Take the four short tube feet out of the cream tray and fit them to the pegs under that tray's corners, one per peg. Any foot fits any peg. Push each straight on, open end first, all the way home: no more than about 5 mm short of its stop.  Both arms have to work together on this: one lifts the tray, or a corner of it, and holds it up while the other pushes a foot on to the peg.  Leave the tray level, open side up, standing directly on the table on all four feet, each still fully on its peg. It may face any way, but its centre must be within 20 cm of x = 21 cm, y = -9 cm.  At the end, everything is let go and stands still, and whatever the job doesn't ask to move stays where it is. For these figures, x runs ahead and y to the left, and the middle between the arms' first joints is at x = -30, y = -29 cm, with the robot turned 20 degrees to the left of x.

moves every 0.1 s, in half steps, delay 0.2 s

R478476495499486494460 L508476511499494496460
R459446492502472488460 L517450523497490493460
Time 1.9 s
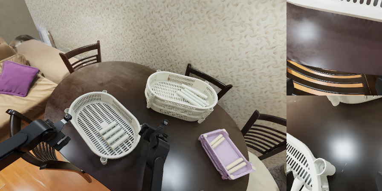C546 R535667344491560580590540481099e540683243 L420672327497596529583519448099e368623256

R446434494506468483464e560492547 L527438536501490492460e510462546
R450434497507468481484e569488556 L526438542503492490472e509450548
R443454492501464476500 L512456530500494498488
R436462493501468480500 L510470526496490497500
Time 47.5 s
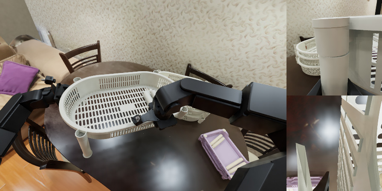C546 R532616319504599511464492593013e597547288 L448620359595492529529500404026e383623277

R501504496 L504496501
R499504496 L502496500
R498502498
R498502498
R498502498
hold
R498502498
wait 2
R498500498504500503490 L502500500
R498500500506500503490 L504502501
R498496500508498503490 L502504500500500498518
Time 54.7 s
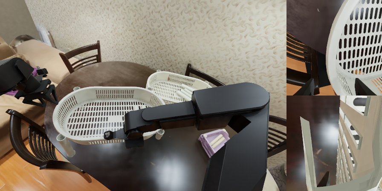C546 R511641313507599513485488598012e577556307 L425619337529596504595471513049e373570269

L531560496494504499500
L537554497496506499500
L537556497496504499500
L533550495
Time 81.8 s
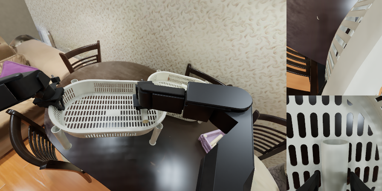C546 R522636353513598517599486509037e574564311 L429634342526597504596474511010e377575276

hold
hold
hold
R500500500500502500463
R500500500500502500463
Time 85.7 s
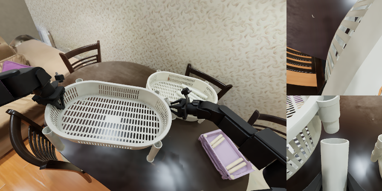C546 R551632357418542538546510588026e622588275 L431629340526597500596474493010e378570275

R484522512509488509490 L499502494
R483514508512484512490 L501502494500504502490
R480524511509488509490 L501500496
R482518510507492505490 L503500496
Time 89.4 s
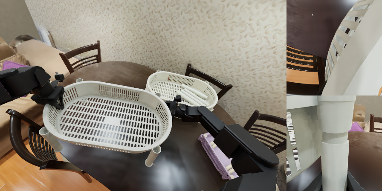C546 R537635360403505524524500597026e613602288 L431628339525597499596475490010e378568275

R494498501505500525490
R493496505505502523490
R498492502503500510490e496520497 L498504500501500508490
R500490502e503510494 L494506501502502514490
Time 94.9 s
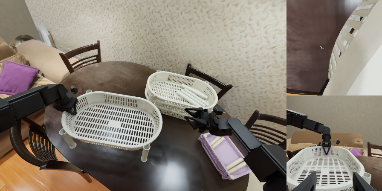C546 R567618339405479523524498597044e627596265 L429668357526596496595473486010e392590291

R509528493493502495500 L494520515
R509526493495502495500 L492520511
R509524491495502495500 L491522509
R509524491493502495500 L490518511501496504491
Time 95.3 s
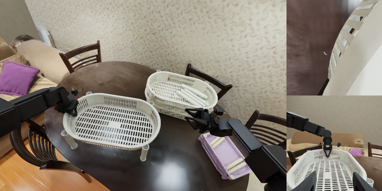C546 R567618339405480523524498597044e627596264 L429671359526596498596474487010e393593292

R507520493494502497500 L490516511501496506491
R505514497 L493518509501498506491
R500512498 L491520507501498506491
R500506498 L491514507
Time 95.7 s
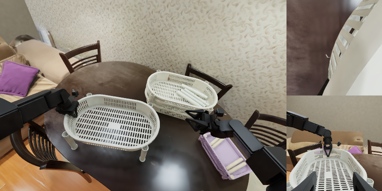C546 R568620338405481524524499597044e628596263 L429674359525597498596475487010e394594293

R500504498 L491506507
L491502509
L491502509
L491502507
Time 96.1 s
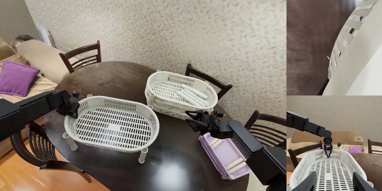C546 R568621338405482524524500597044e628596263 L429676359523597498596477486010e395595293

L491502509
L493502505
L497500504
hold
hold
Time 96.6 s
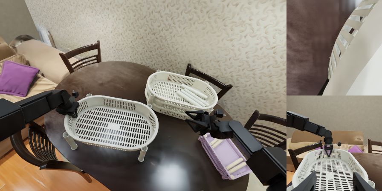C546 R568621338405482524524500597044e628596263 L428676360523597499597477488010e395595293

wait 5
L498500500500500500540
L500502500500500500540
L498500500500498500533
L498500500500498500513
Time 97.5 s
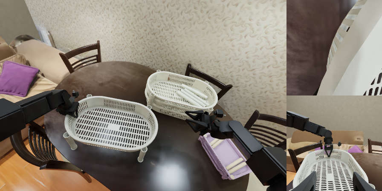C546 R568621338405482524524500597044e628596263 L428676360523597499597477487037e395595293

hold
hold
hold
hold
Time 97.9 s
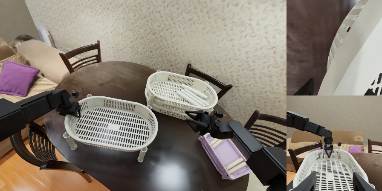C546 R568621338405482524524500597044e628596263 L428676360523597499597477488049e395595293

L492460499
L482420497
L478388497
L478380497
L491394477
L499402464
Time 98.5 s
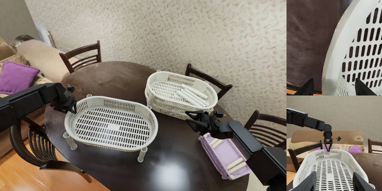C546 R568621338405482524524500597044e628596263 L424662360522597498597478490049e391588290

L504436472502506498500
L505472491502506498500
L505500495
L505504495
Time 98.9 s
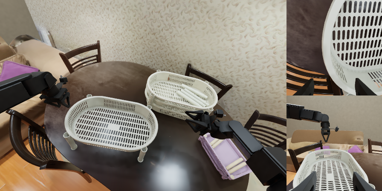C546 R568621338405482524524500597044e628596263 L422646356523597500597477489049e385578285

L505504495
L505504495
L505504495
L505504495
L503504496
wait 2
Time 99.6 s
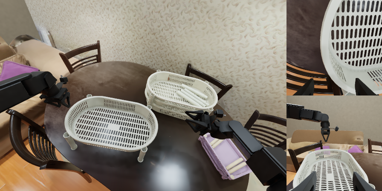C546 R568621338405482524524500597044e628596263 L423646356523597499597477488049e385578285

hold
hold
hold
hold
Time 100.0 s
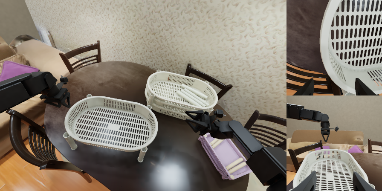C546 R568621338405482524524500597044e628596263 L423647355523597499597477488049e385578285

hold
hold
hold
hold
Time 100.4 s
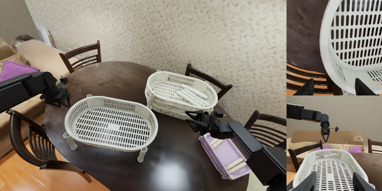C546 R568621338405482524524500597044e628596263 L423647355523597499597477488049e385578285

hold
hold
hold
hold
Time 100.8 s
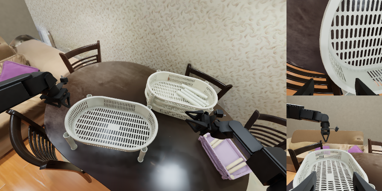C546 R568621338405482524524500597044e628596263 L423647355523597499597477488049e385578285

done
